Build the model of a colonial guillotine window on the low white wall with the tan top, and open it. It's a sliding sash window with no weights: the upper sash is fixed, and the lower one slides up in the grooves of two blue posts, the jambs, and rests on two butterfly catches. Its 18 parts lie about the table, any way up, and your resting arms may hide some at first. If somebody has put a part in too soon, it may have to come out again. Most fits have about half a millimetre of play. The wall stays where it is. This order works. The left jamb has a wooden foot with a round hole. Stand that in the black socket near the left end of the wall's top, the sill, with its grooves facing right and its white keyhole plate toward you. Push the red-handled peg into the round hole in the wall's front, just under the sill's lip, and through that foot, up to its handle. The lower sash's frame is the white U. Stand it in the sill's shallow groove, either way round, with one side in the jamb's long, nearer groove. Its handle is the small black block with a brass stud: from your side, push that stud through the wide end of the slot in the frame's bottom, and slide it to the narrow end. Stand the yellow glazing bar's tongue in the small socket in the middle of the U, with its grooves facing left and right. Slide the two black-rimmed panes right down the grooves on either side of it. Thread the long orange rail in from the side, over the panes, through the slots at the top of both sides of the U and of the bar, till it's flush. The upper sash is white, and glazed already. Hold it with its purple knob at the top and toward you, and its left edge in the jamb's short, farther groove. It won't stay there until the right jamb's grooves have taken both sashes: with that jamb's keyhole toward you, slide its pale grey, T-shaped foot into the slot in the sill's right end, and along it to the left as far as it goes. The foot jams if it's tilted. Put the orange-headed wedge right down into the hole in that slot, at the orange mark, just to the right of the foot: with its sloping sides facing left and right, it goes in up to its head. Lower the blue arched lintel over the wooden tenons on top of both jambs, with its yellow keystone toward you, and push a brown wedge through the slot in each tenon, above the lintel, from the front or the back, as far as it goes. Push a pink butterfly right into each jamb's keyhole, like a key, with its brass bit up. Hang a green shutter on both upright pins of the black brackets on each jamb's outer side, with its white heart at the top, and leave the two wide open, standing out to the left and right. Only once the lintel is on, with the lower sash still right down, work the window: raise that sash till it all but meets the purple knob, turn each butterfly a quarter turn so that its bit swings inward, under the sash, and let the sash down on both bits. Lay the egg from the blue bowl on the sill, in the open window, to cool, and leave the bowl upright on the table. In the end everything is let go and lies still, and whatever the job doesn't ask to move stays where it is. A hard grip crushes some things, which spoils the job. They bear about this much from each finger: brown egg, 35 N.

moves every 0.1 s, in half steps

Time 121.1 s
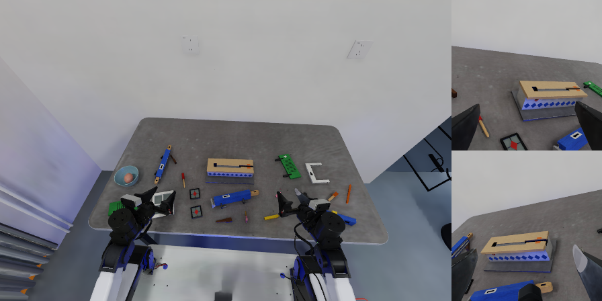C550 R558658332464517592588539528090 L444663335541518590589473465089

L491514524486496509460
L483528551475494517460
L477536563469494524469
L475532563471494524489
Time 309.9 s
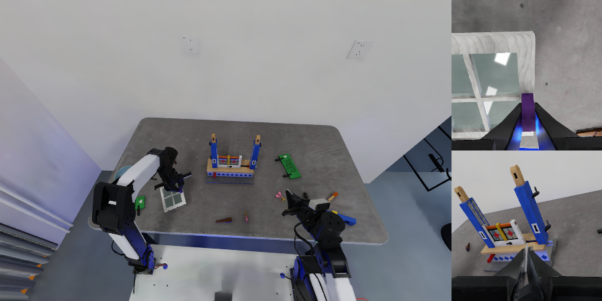C550 R558658332464517592588539528000 L449701352523597494593480531011

L564432533529476476490
L564432533529476476490
L562434533529476476490
L562432533531476476490
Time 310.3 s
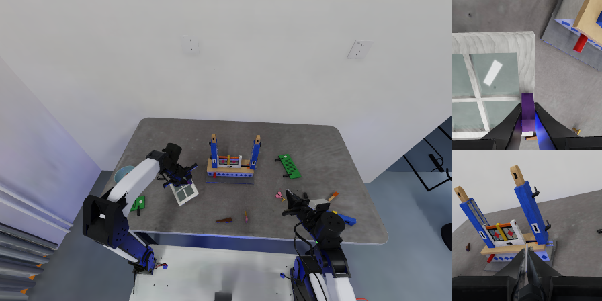C550 R558658332464517592588539528000 L463688358537591517582459540011

L562430535531476474490
L562428537531476474490
L560426539533476476490
L560426539533474476490
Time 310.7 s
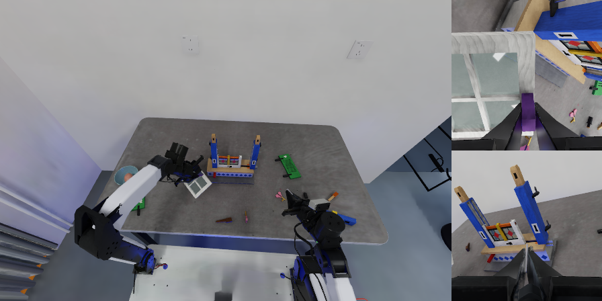C550 R558658332464517592588539528000 L476677363547580537568440541011

L558424541533472476490
L558422541533472474490
L556420539535474474490
L554418539535474474490
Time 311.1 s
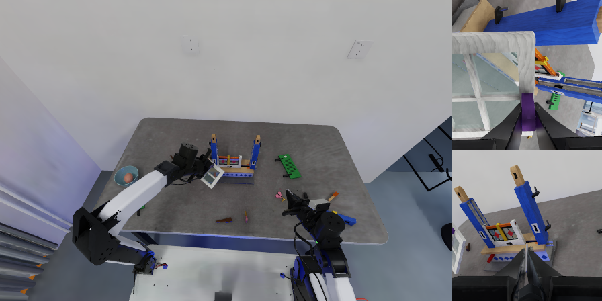C550 R558658332464517592588539528000 L488667368551564557553424538011

L554416539535472474490
L554414541535472474490
L554412539535472472490
L552408539535472472490
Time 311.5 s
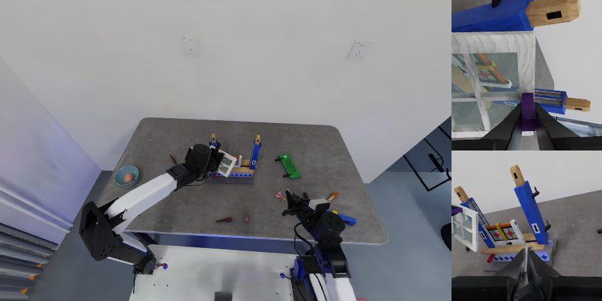C550 R558658332464517592588539528000 L500656373549545574536412530011

L548412536533474474490
L542418532531476476490
L531430526527480479490
L523438523523482481490
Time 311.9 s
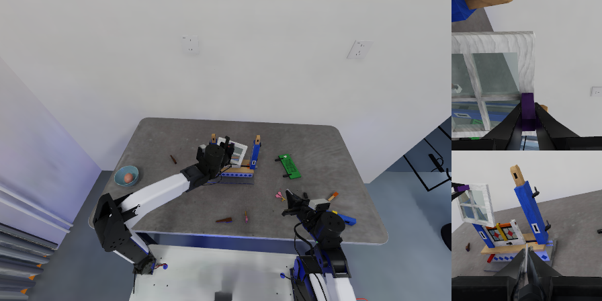C550 R558658332464517592588539528000 L510646378544527585521404519011

L517446521519484485490
L515452517517486485490
L509464518515488487490
L505470518515488487490
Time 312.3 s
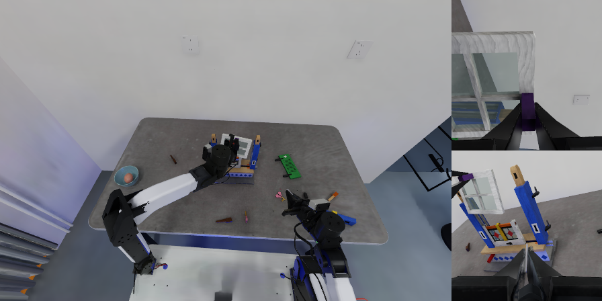C550 R558658332464517592588539528000 L514642381540517590513402513011

L501476518513488489490
L497482518513490489490
L493490520514490491490
L489498523512490491490
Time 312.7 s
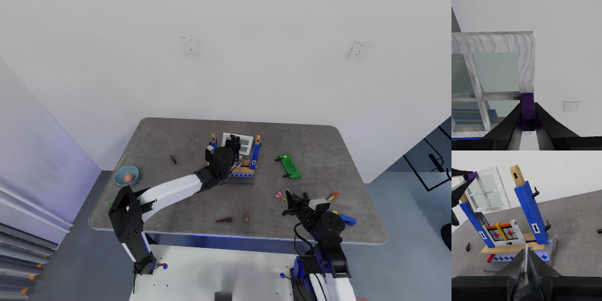C550 R558658332464517592588539528000 L515643383537511592508401509011

L485502523512490493490
L483504523512492493490
L483506523512492493490
L483508523512492493490
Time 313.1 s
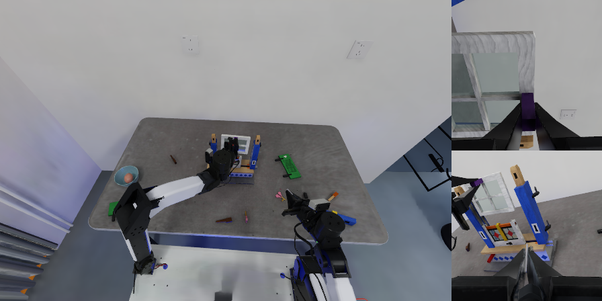C550 R558658332464517592588539528000 L513648387534506594503400505011

L485508521512494495490
L485504519510494495490
L487498515508494498490
L491494511508496498490
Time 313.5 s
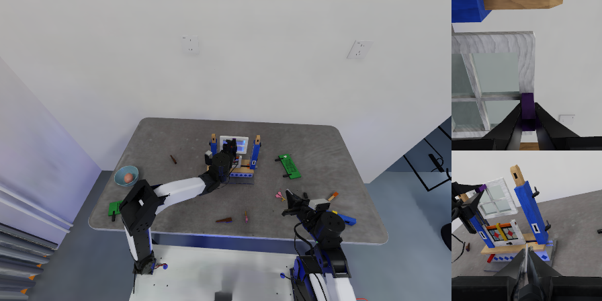C550 R558658332464517592588539528000 L511652390532502595501400502011

L490494509506496500490
L490496509506496500490
L491498511506498500490
L489500511506498500490
